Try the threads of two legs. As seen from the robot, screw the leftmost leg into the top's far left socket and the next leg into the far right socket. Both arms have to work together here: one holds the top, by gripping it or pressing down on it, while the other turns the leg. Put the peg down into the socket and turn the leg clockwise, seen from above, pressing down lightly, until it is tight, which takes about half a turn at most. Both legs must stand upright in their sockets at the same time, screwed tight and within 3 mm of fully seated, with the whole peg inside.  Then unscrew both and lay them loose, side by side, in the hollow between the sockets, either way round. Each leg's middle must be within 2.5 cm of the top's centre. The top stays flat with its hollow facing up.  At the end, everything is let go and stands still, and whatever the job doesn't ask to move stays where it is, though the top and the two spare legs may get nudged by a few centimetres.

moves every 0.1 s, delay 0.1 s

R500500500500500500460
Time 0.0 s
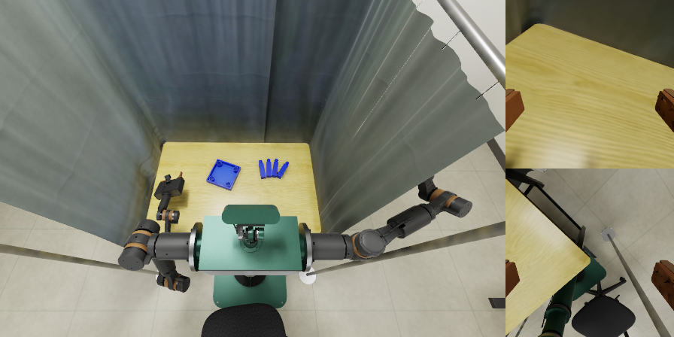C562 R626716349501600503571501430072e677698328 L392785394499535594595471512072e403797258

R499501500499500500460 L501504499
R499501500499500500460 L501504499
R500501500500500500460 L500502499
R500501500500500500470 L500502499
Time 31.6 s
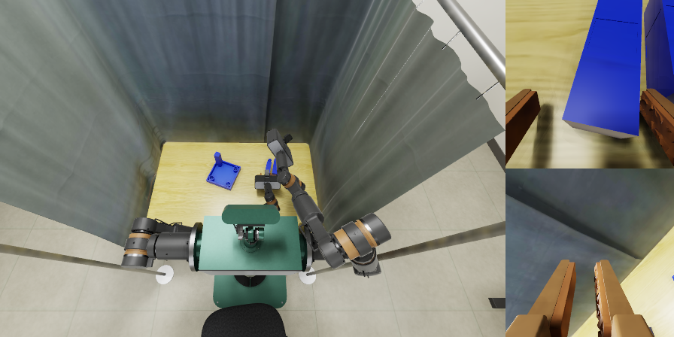C562 R531698400503538592555577467010e552633271 L524805405500564577600500500052e462774306

Re500500499 L501499507501500500494e498499509
L502499508
L502500507500500500491
L500499503500500500495
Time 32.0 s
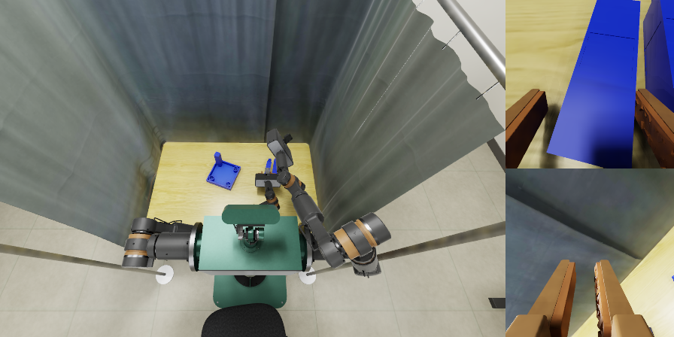C562 R531698400503538592555577467010e552633271 L524805409500564577600501500044e462773310

L500499500500500500491
L500500500500500500491
L500500500500500500491
L500501500500500500491
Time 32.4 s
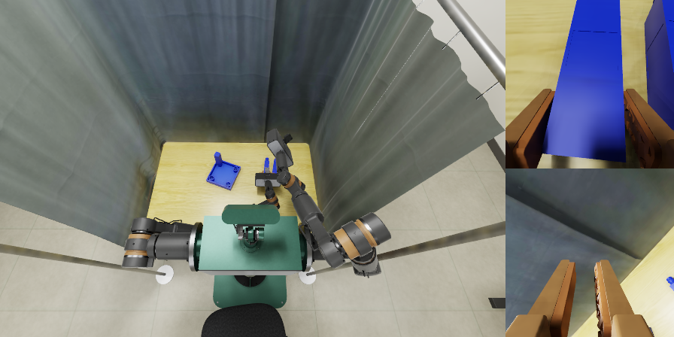C562 R531698400503538592555577467010e552633271 L524805409499564577600501500032e462773311

L500500500500500500491
L500500500500500500491
L500500500500500499495
L500500500500500500495
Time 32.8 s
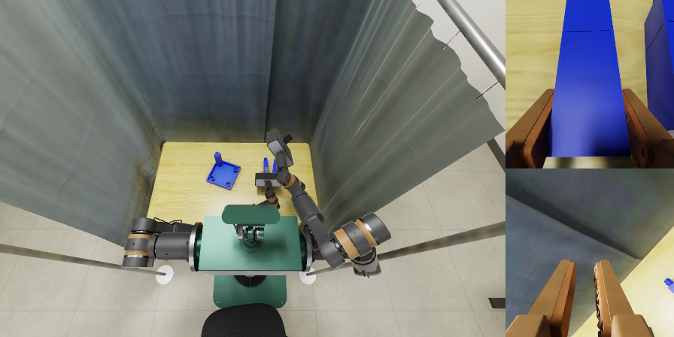C562 R531698400503538592555577467010e552633271 L525805409500564577600501500029e462773311

L500500500500500500495
L500500500500500500505
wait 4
L495487502500502500500
L490474505500505500500
L486472508501509501500
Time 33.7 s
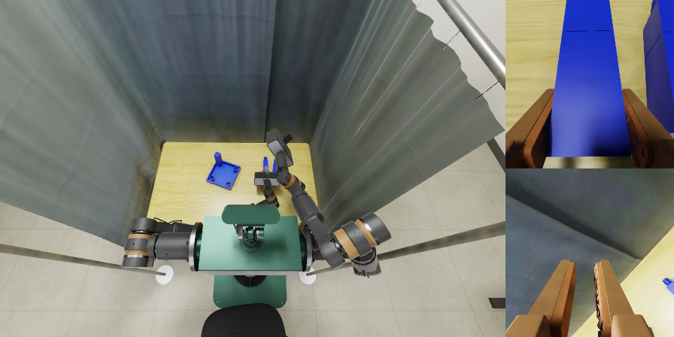C562 R531698400503538592555577467010e552633271 L523801410502564577600501497029e461774310

L483474509502512503500
L471485513504508515500
L460494518506504525500e491504509
L461493516503503529500e498497510
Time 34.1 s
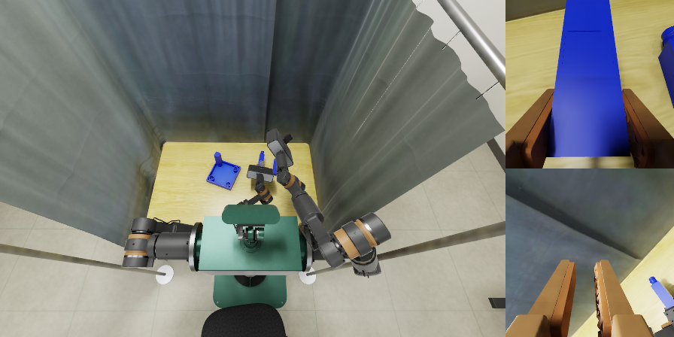C562 R531698400503538592555577467010e552633271 L513792415502561579597517484029e456777312

L464492511499502530500
L471488507497503529500
L475486504495504528500
L479484501492505528500
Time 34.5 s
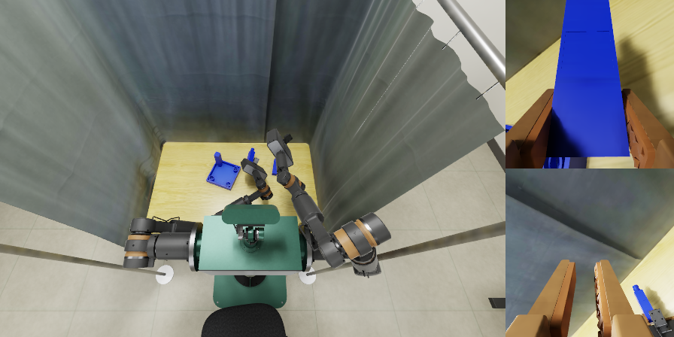C562 R531698400503538592555577467010e552633271 L497789418478558578578558479029e456774318

L482484498489506527500e510484511
L487484498488509526500e510485509
L488485496486509524500
L490485495485510523500
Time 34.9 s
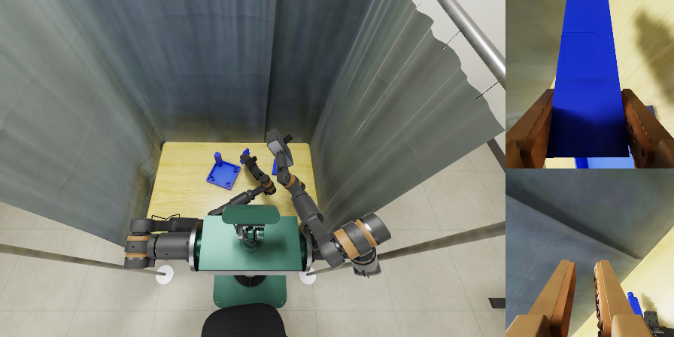C562 R531698400503538592555577467010e552633271 L490783417461559571545579459029e459768324

L492484495484512522500
L492485495483513520500
L493486495483514519500
L495487496482515518500
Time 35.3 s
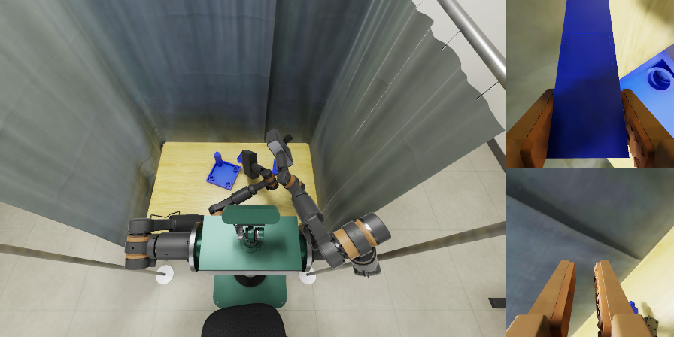C562 R531698400503538592555577467010e552633271 L486777415453562563507574433029e460763329

L495488496481516516500
L496489496482518514500
L496490496482518514500
L495490496482519513500
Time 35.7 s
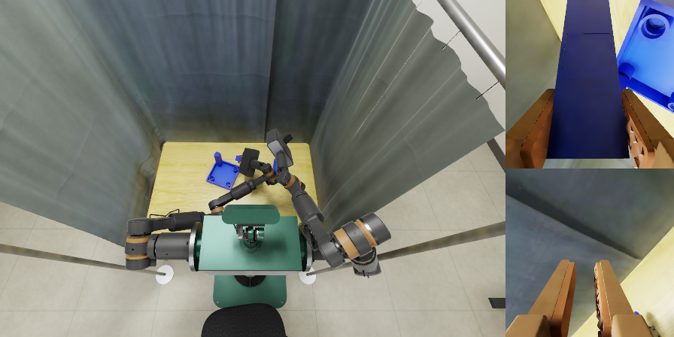C562 R531698400503538592555577467010e552633271 L484772412453568556471549417029e460759334

L495491496482520511500
L495493495483521511500
L495495495484521511500
L496497496487518509500
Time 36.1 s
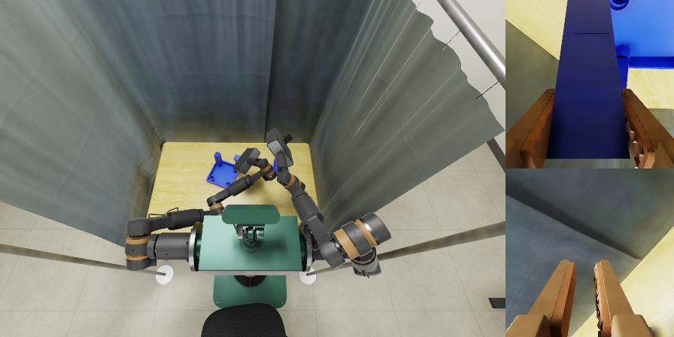C562 R531698400503538592555577467010e552633271 L482769410456574551439517423029e458757338

L496497497491516507500
L496506500494510505500
L495514503497506503500
L496509501498503502500
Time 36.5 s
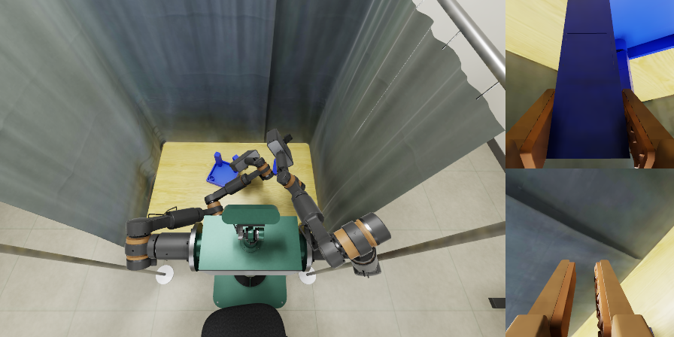C562 R531698400503538592555577467010e552633271 L480770409459577549424501435029e455758340

L498503500
hold
hold
hold
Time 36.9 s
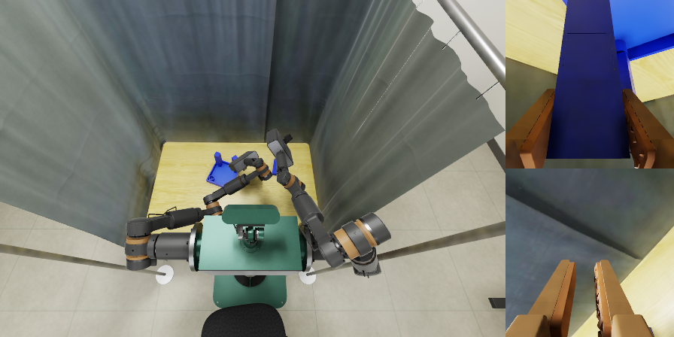C562 R531698400503538592555577467010e552633271 L479772409459577549423499436029e453759340

L498503503
L496507506501501499500
L496509505
L498509502
L500505500
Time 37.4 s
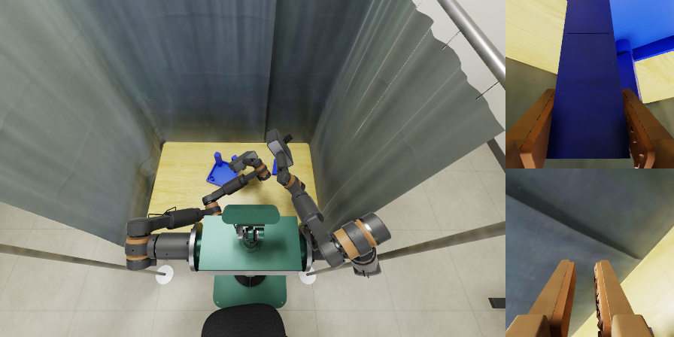C562 R531698400503538592555577467010e552633271 L478774411460577550422500437029e452761340

Le504501495
Le504501496
hold
hold
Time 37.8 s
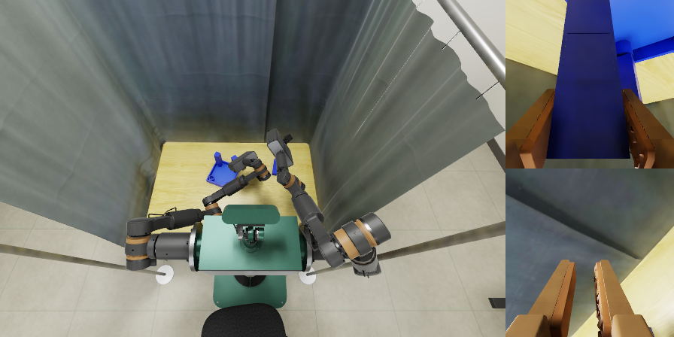C562 R531698400503538592555577467010e552633271 L478775411460576551422501437029e452762339

hold
hold
hold
L499503500
L499506500
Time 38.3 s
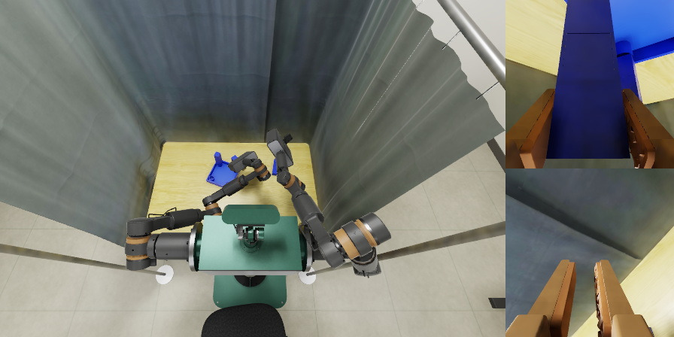C562 R531698400503538592555577467010e552633271 L478775411460576550422501437029e452762339

L500506500
L500506499499500501500
L500508499
L500509500e503505492
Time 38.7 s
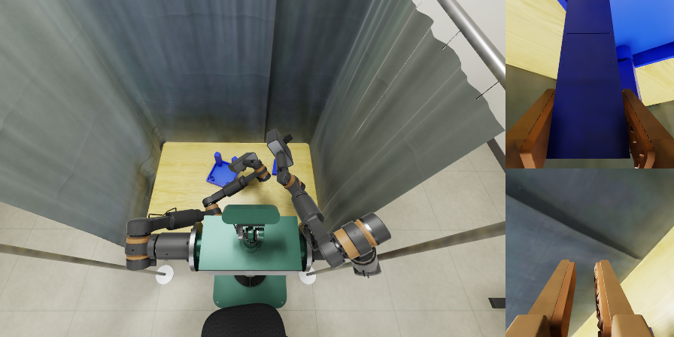C562 R531698400503538592555577467010e552633271 L478778411460577550422500437029e452763338

L500510500e503506491
L500512499
L500507499
hold
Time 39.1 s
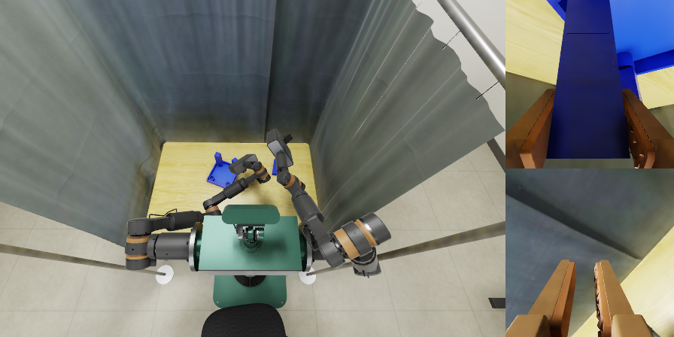C562 R531698400503538592555577467010e552633271 L478782411459577550422499438029e453764336

hold
hold
L500500500500500500525
L500499500500500500525
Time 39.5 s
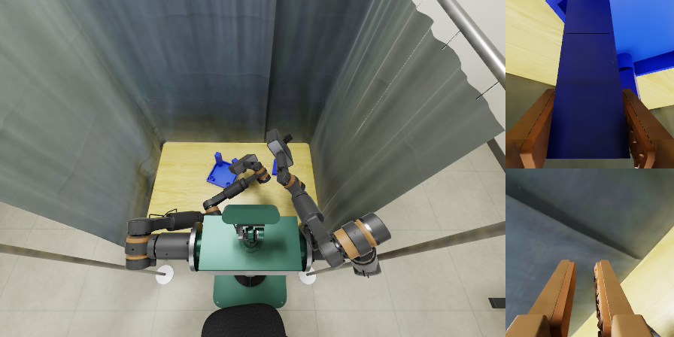C562 R531698400503538592555577467010e552633271 L478782411459577550422499437033e453765336

L500499500500500500517
L500499500500500500506
L502484498
L504468495
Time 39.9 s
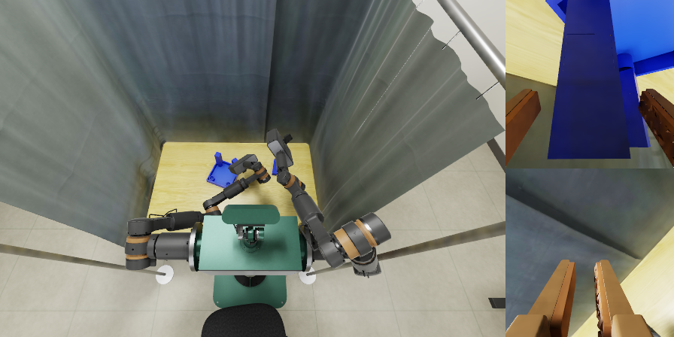C562 R531698400503538592555577467010e552633271 L478781411459577549422499437054e453764336

L495470506503490495500e512482506
L484477517505480490500
L482484520505476487500
L481489521505475486500
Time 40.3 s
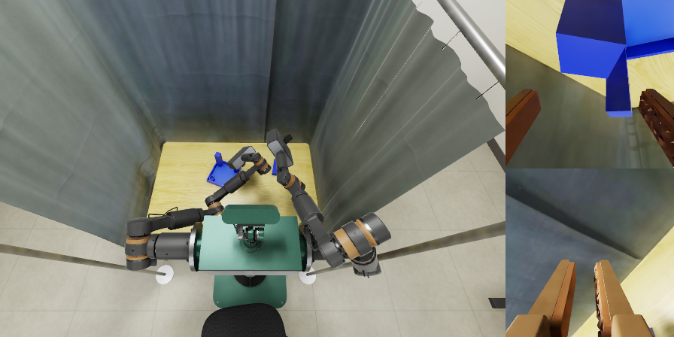C562 R531698400503538592555577467010e552633271 L474771414458579545437509423054e457757339

L483492517504475485500
L485495514504475484500
L488497511504476484500e496487512
L490499508503476483500e494489511
